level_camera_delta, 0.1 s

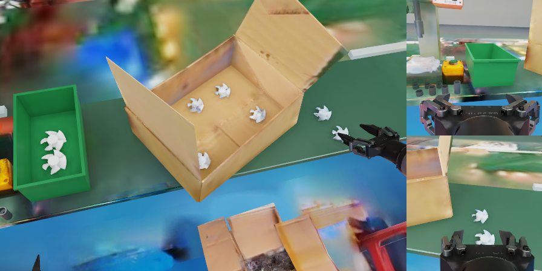R 427 779 503, -32 58 75, 92 0 40, 68. L -334 776 176, -8 31 95, 100 -3 9, 103. Camera 850, 5 85 52, 100 -6 0

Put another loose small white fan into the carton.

R511521505500501499501
